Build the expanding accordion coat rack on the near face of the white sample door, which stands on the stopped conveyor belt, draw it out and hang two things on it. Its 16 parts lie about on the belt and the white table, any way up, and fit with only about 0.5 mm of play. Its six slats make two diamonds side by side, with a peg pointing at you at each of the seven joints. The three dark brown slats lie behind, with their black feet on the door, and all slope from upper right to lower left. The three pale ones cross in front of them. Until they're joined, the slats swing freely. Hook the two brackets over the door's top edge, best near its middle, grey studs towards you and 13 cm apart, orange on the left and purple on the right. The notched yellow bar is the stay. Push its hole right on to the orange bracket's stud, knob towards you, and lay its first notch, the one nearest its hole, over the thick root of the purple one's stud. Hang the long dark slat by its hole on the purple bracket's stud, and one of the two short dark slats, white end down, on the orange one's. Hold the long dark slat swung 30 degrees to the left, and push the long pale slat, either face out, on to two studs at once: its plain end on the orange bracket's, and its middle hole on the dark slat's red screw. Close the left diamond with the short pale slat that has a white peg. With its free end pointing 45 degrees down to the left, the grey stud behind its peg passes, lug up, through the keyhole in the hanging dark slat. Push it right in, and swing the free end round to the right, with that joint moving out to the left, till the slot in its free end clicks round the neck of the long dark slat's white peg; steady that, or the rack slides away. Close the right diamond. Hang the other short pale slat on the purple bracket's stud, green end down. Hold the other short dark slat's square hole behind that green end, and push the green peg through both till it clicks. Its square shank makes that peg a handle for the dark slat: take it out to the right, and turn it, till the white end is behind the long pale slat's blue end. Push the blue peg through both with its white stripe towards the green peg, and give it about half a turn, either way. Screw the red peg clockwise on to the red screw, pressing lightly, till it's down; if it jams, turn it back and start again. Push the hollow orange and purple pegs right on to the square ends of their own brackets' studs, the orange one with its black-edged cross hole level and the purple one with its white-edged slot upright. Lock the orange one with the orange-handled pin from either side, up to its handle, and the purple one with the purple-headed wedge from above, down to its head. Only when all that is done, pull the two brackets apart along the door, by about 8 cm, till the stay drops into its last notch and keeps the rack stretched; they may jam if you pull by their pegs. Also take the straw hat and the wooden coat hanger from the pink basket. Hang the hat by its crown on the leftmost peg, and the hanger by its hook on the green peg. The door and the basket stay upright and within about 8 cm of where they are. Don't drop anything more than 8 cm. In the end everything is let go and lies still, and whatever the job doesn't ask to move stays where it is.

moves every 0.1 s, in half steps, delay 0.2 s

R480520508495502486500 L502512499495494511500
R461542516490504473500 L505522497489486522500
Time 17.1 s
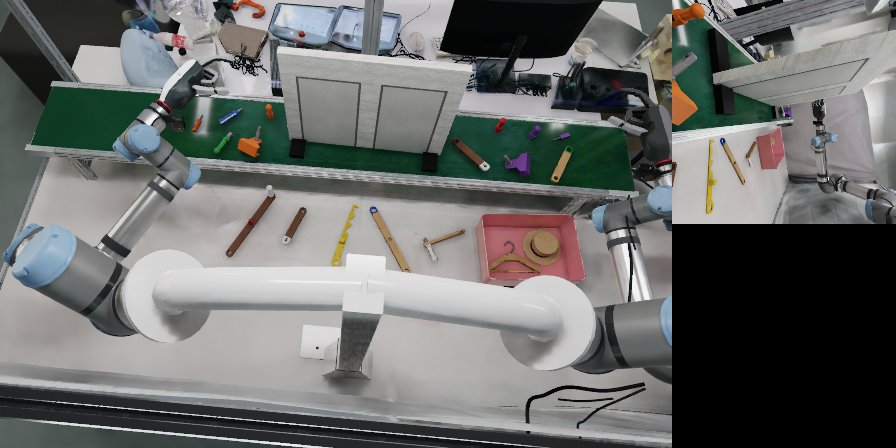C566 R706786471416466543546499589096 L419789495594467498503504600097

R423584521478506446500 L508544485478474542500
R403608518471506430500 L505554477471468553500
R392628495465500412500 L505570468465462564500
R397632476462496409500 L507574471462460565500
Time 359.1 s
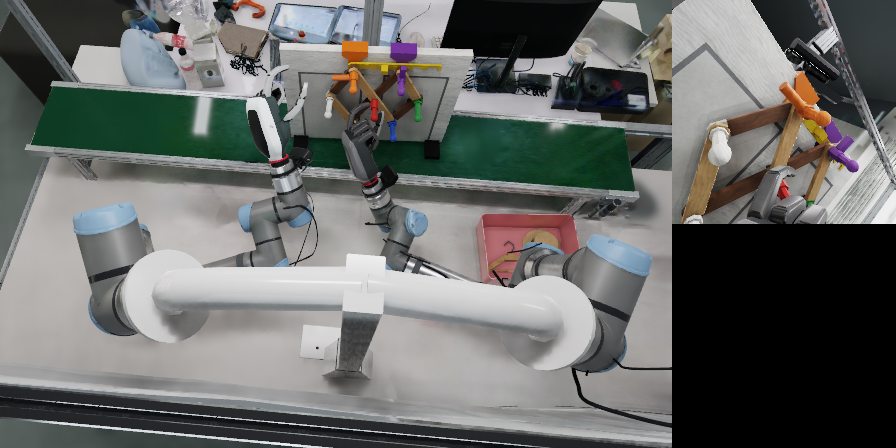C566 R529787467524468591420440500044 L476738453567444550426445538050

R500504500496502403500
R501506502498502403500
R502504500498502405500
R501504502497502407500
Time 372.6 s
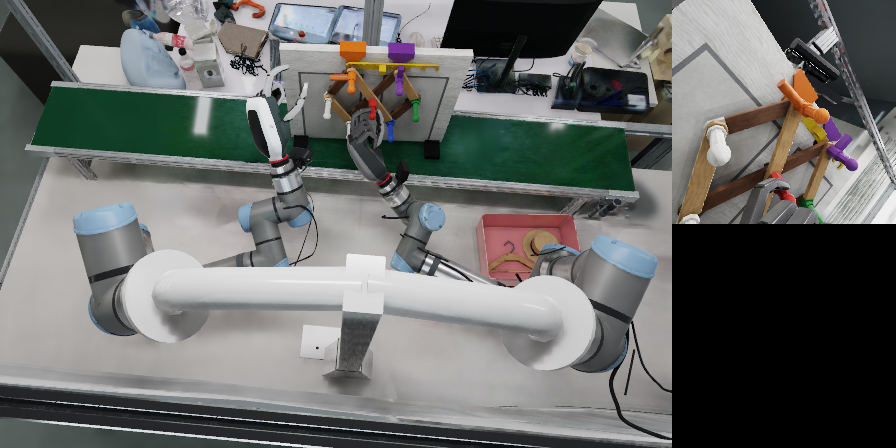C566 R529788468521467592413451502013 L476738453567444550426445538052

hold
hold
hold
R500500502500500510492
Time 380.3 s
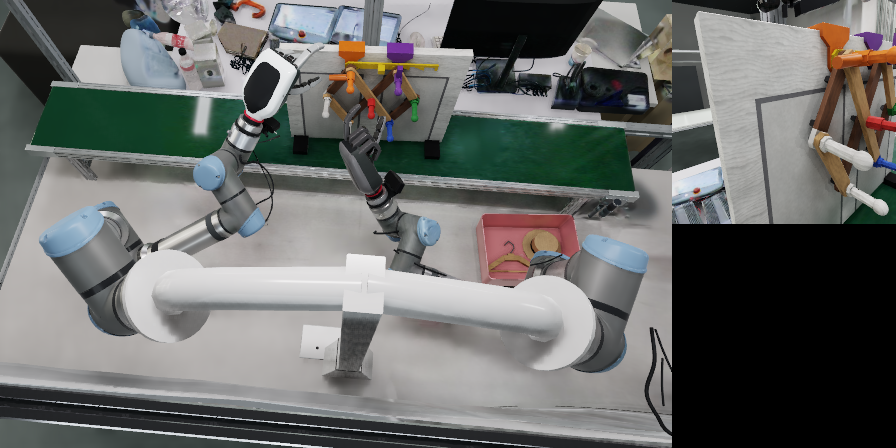C566 R526759445510464593422440485081 L491738467589529535521406526080

R553384574470478435500 L555480521520518599500
R553420599453490440500 L544496541518510601500
R547444606439500443500 L536508558516506600500
R538480593426512450500 L536508564518506601500
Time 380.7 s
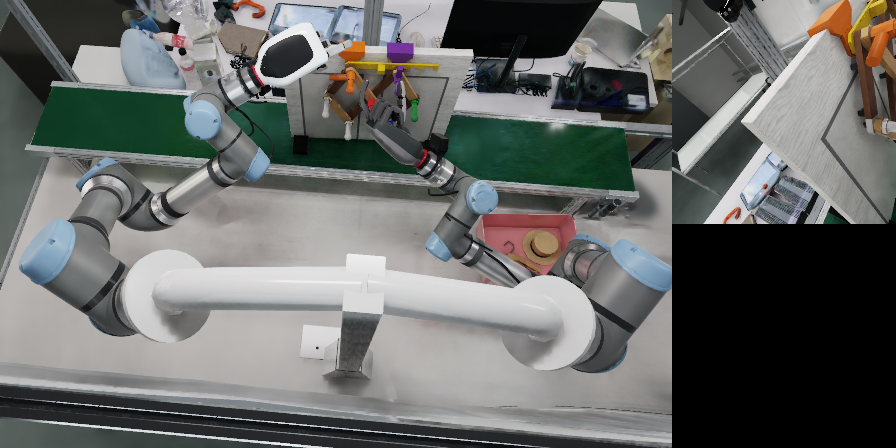C566 R535739457484483597406472480081 L501734471560573533575434509080

R532500575420518455500 L540500557518508599500
R527506543434522468500 L541484528517512578500
R530496528452520478500 L536478502512514556500
R521492509478512491500 L520482492506510526500
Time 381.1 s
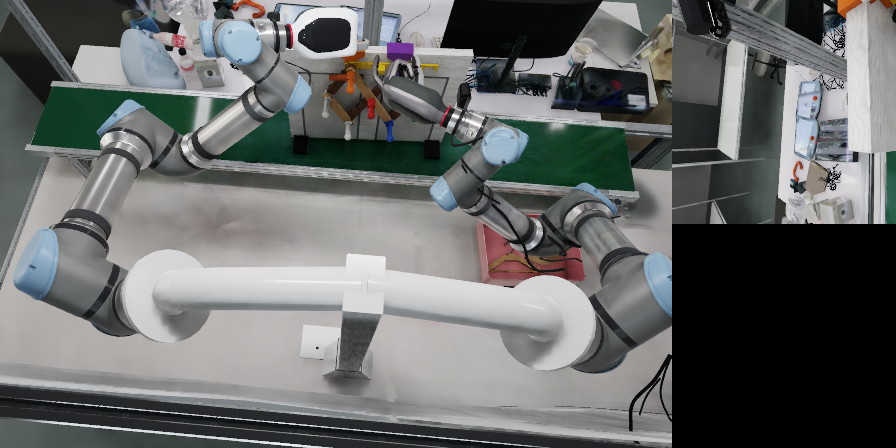C566 R541739472496533594400496497081 L508736482510591541599489501081

R509494504491504496500 L509490496502504511500
R499496498
hold
hold
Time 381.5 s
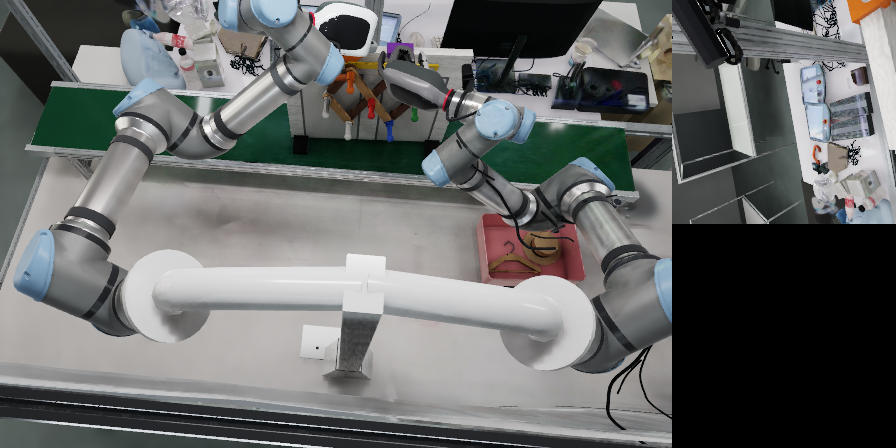C566 R543738473502542591400500502081 L511734481502591542600500497081

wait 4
R500506508 L501512504
R500514516 L500524508
R499528531 L501546515
R501540539 L504560517
R500540537 L505558515
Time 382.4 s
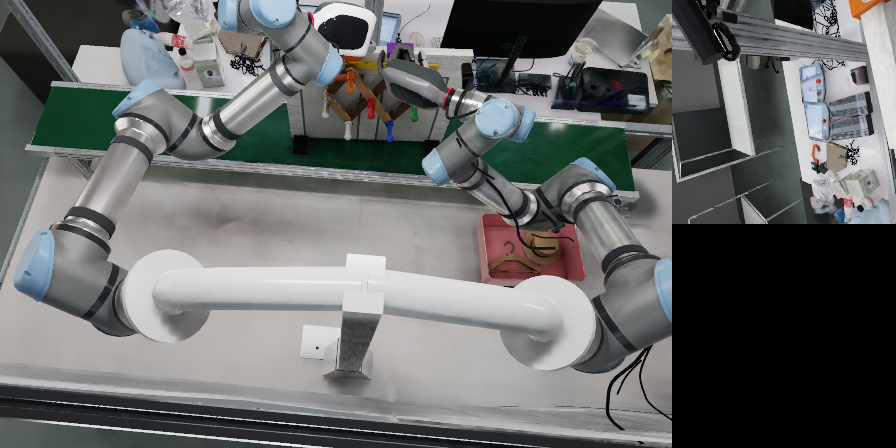C566 R544739476502542591400500502081 L510737482501591542600500497081

R501532529 L506546512
R498518516 L503524503
R500512508 L504514501
R500506502 L503504497
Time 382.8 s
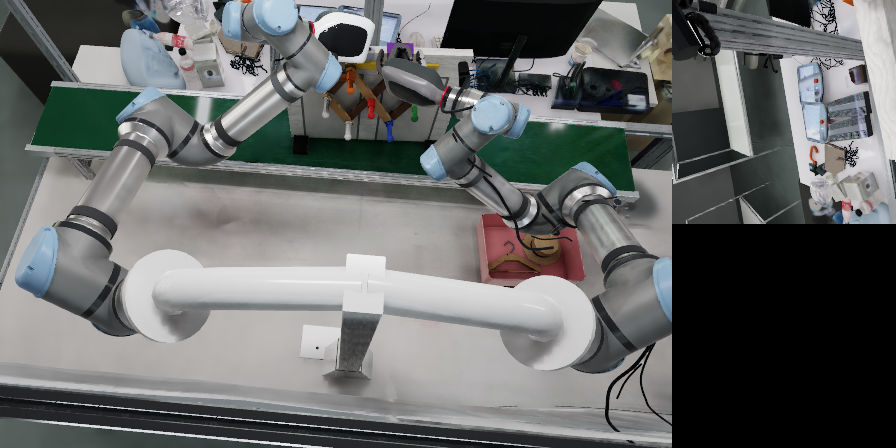C566 R544744481502542591400500502081 L510745485501591542600500497081

L502504499
L504504499
L504504499
L502504499
hold
R500500500500502500460 L500500498500500500461
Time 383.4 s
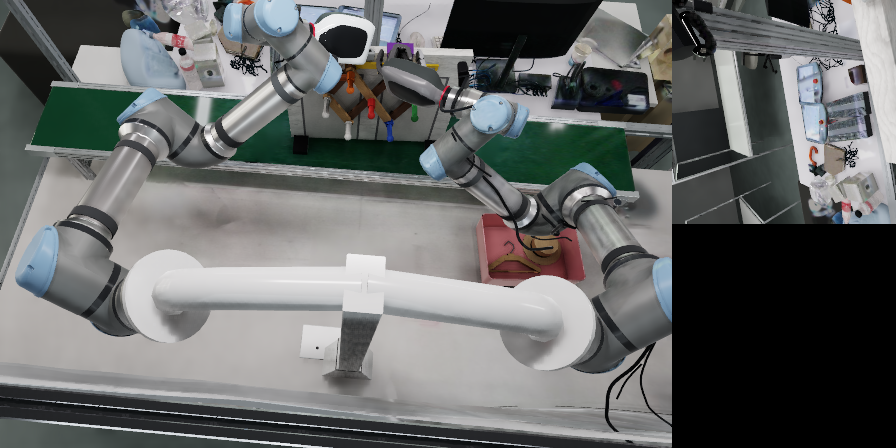C566 R544745481502542591400500502081 L510745485501591542600500497081

R500500500500502500460 L500500498500500500461
R500500500500500500483 L500500498500500500482
R498500500500500500483 L500500498500500500482
R498500500500500500483 L500500498500500500482
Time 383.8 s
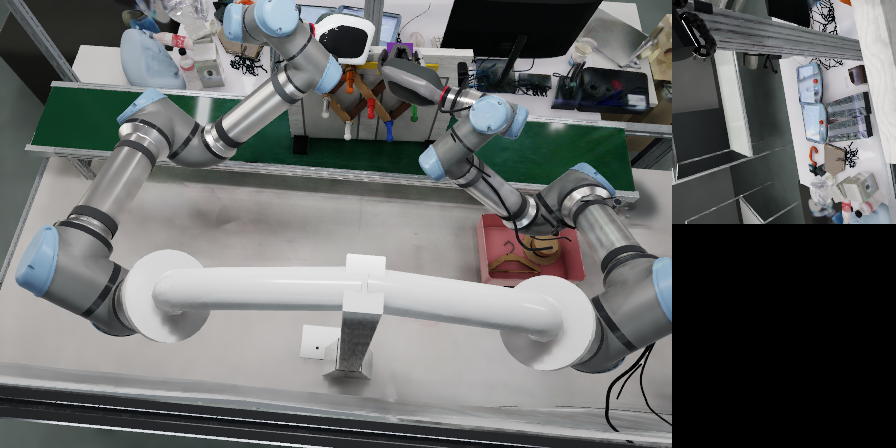C566 R544745481503542591400500503068 L510745485501591542600500497069

hold
hold
hold
hold
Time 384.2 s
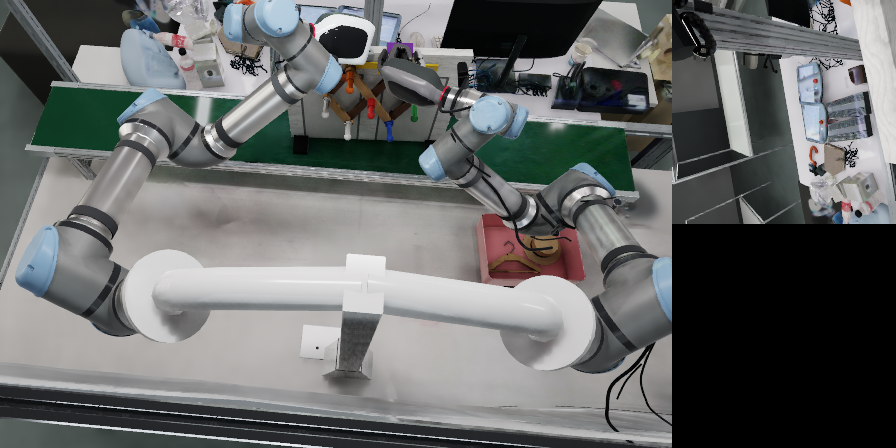C566 R544745481503542591400500503068 L510745485502590543600500497069

R502500499 L498500500
R504500499 L496500499
R513500499 L488500499
R518500500 L482500500
R525500500 L475500500
R526502502 L470502503
R526502502 L473500502
R524502502 L475500502
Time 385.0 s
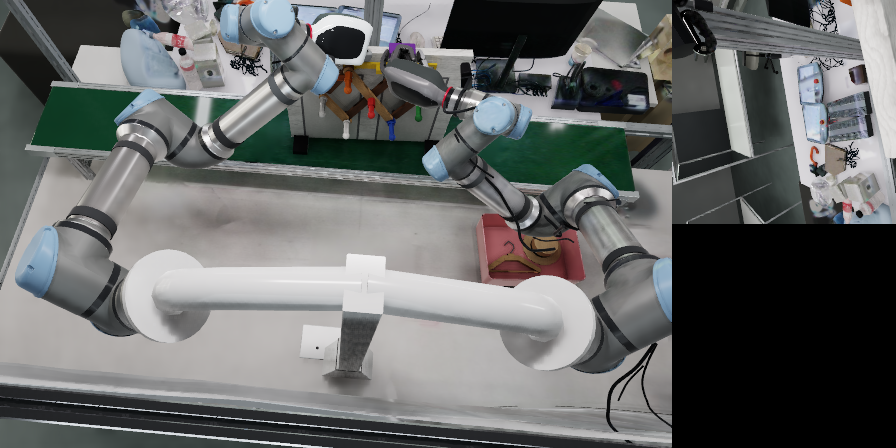C566 R546745481502542591400500503068 L508745485502590543600499497069

R525500500 L475500500
R525500500 L473500502
R525500500 L473500502
R524502502 L473500502
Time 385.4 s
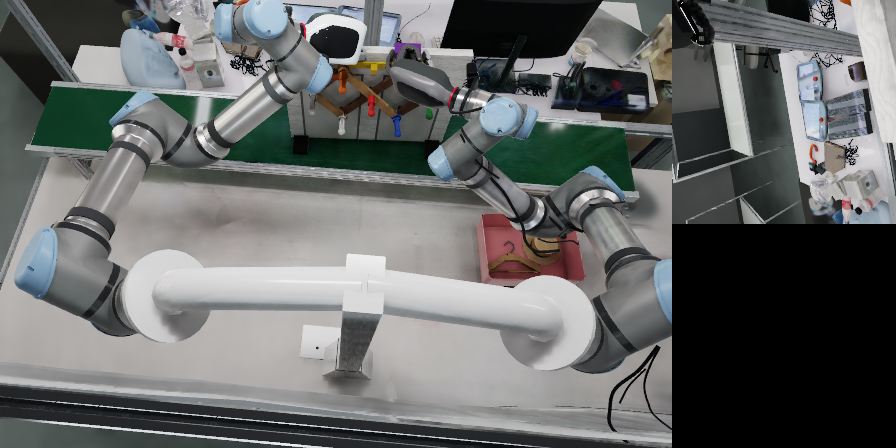C566 R550745481502542591400500503068 L505745485502590543600499497069

R523502499 L475500502
R523500499 L475500502
R520500501 L477500501
R516500502 L481500502
